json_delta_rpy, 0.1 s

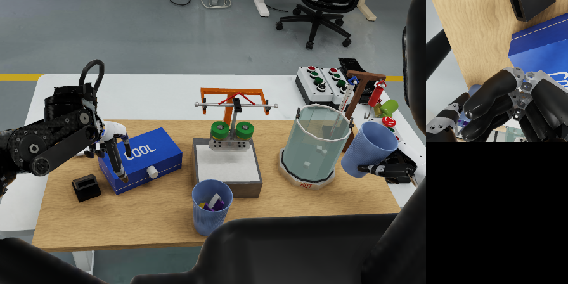R 405 -256 165, 50 86 -8, 86 -51 -4, 66, tips -47 113 182, -47 196 194, -54 128 145, -73 134 134, -93 140 125. L 430 248 127, -18 -50 -85, 98 -4 -19, 74, tips 33 92 189, 34 196 197, 41 122 149, 63 127 142, 84 130 134. Camera -116 200 742, 70 -16 -70, -12 -99 10

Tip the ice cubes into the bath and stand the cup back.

{"right": {"position": {"x": 1.6, "y": -16.2, "z": -25.9}, "rotation": {"roll": -1.8, "pitch": 1.7, "yaw": -2.9}, "grip": 0.24}, "left": {"grip": 0.84}}
